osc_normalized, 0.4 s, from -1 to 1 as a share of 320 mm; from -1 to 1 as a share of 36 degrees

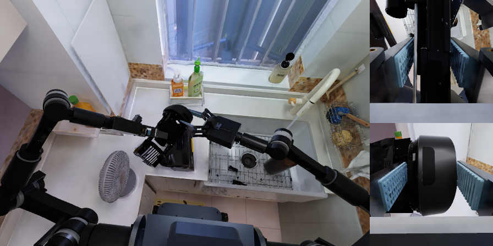R 445 70 402, 40 89 -21, 90 -42 -8, 54. L 363 163 390, 15 -74 -66, -26 -67 70, 36. Camera 73 53 1082, 45 3 -89, 9 -100 1

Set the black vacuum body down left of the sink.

[0.003, -0.002, 0.004, -0.006, -0.001, -0.013, -0.75, -0.001, 0.000, -0.001, -0.001, 0.002, 0.000, 1.00]
